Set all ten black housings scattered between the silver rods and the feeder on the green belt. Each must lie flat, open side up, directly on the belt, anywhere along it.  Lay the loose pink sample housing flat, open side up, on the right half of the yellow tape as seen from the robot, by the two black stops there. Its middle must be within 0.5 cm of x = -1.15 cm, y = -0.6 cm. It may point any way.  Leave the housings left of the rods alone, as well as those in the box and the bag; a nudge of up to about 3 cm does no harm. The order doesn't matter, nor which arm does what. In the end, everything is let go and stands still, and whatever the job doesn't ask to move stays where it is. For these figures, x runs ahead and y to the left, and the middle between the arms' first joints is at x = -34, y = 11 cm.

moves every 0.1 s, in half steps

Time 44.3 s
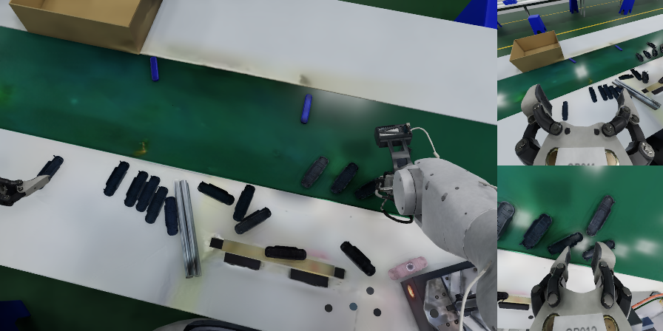C568 R580733334507591542599488511039e576613259 L403682333556526579582500442126e396703222

R436506387483440499500e503456468
R433506378482442503500e503458466
R434504373483446505500e501462466
R444502379483452505500e502466470
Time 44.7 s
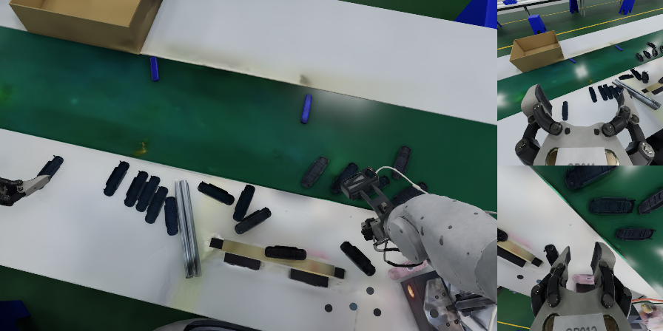C568 R566734310490595529585493552039e576605253 L403682333556526579582500442126e396703222

R452500391483460505500e501474475
R463498417487472506500e502480479
R477498450493482504500e500488487
R492500479499492502500e500496494
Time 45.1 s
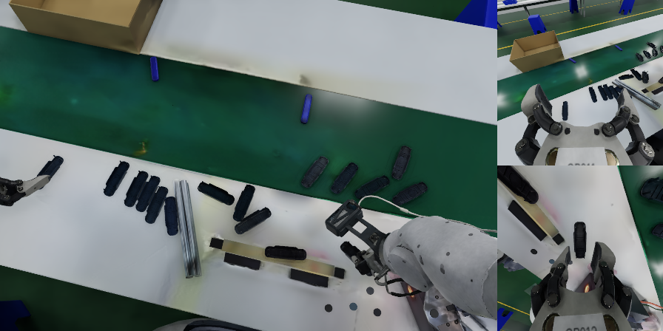C568 R560734296483597520574499567039e576601249 L403682333556526579582500442126e396703222

R498500494
hold
hold
hold
R498516499
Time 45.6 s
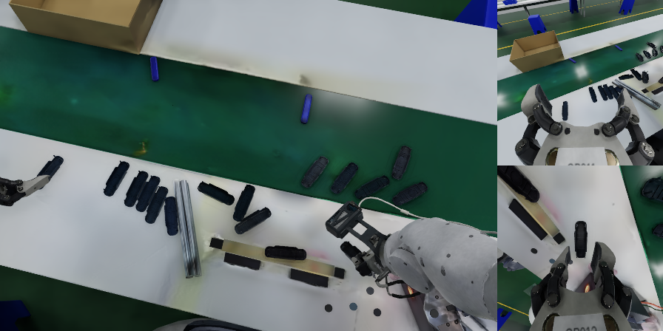C568 R560734296483596520574499567039e576602250 L403682333556526579582500442126e396703222

R500534500
R501538498
R499534498
R500524500
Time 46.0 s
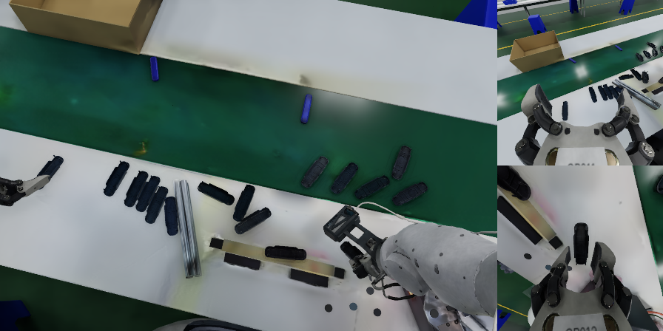C568 R560741296483596520574500567039e577606253 L403682333556526579582500442126e396703222

R500518500
R501508502500500500473
R499504502500500500473
R499500502500500500483
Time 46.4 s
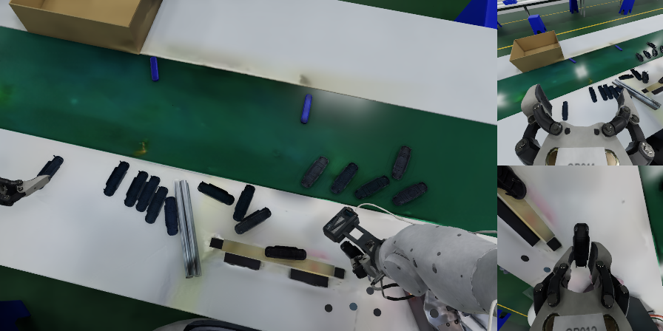C568 R560742296483597520574500567027e577607254 L403682333556526579582500442126e396703222

R498500501500500500486
R498500501500500500486
R498500501500500500486
R498490501
R500478500
R499460502
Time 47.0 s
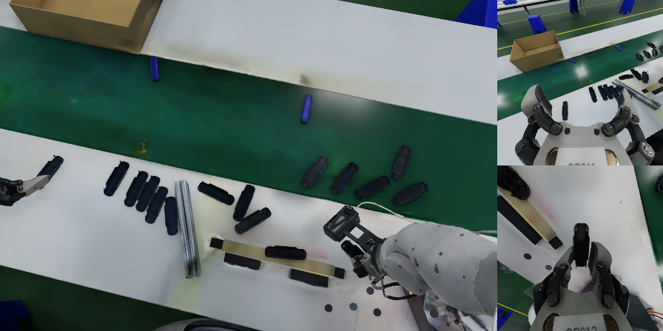C568 R560739296483597519574500567027e577605253 L403682333556526579582500442126e396703222

R501448502
R501464502
R501488502
hold
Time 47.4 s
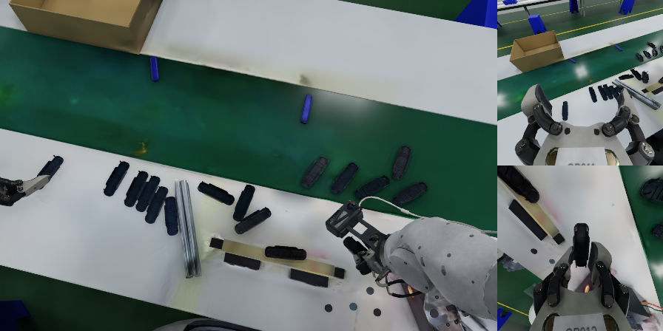C568 R560734296483596520574499567027e576601250 L403682333556526579582500442126e396703222

hold
R481500520498496501490
R463500544498492501490
R459498552502492499490
R458500550502492499490
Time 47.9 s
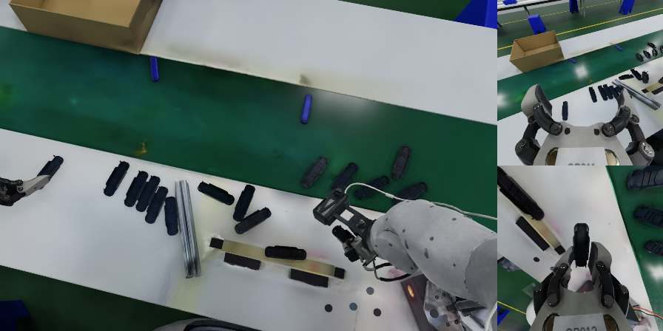C568 R554734304482597518571500570027e572603254 L403682333556526579582500442126e396703222

R455502553500492500490
R451500560500490500490
R469500538502494499490
R469500538502494501490
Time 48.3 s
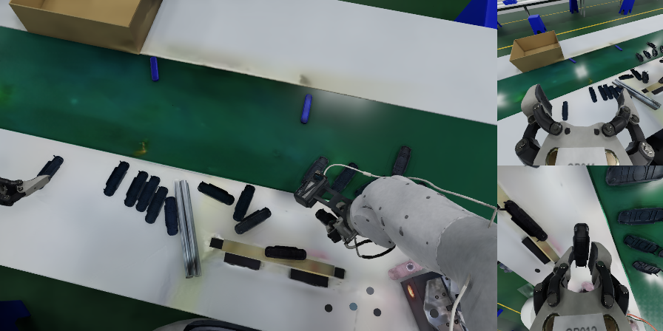C568 R546734313481597517568500574027e567607259 L403682333556526579582500442126e396703222

R462502547500492500490
R451500560500490500490
R469500538
R471500538502496501490
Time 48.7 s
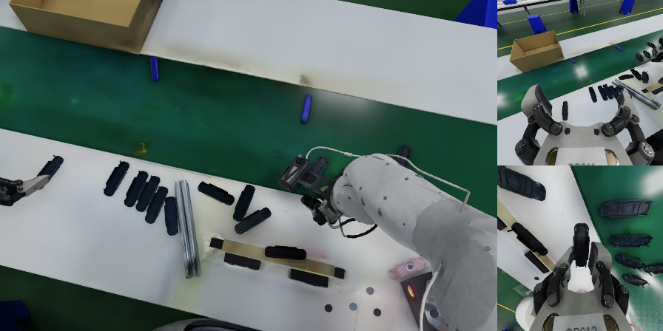C568 R539734322481597516564500577027e563611263 L403682333556526579582500442126e396703222

R462500547500494500490
R448500559501490502490
R469500538502494501490
R471500538502496499490
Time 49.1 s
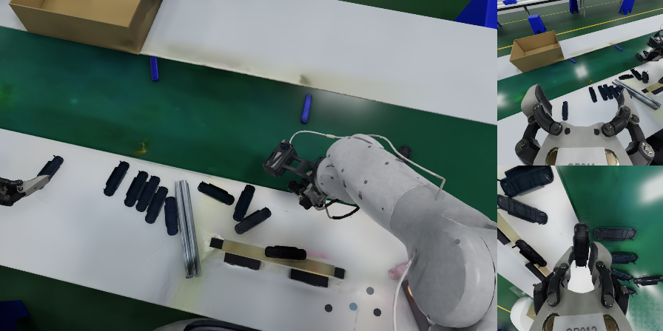C568 R532734330480597515560500580027e559616267 L403682333556526579582500442126e396703222

R462500549500492500490
R448500559501490502490
R471502538
R469504536502496501490
